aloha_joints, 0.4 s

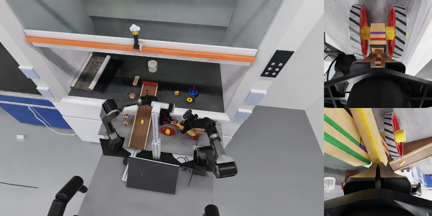R joints 19 45 -31 38 54 -57, 140 -133 107, 31 62 -72, -88 48 3, 0. L joints -48 94 -63 -38 46 66, 174 -49 64, -7 -57 -82, 100 -6 -4, 13. Camera -461 -101 1108, 57 10 -82, 17 -98 1
[-0.838, 1.633, -1.095, -0.659, 0.801, 1.159, 0.15, 0.336, 0.789, -0.549, 0.667, 0.947, -1.003, 0.00]

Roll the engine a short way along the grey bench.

[-0.853, 1.644, -1.117, -0.666, 0.796, 1.137, 0.00, 0.304, 0.793, -0.537, 0.684, 0.991, -1.036, 0.00]
